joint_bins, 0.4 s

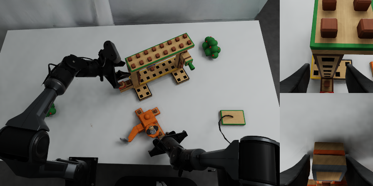R joints 80 103 -31 -82 23 -54, 132 -32 16, 43 24 -87, -50 87 -1, 45. L joints -8 94 -64 -51 48 87, 366 118 194, 30 -64 -70, -91 -42 0, 46. Camera -2 -2 869, 37 8 -93, 2 -100 -8

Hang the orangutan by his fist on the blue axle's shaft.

128 128 128 128 128 129 117 128 128 128 128 128 128 116
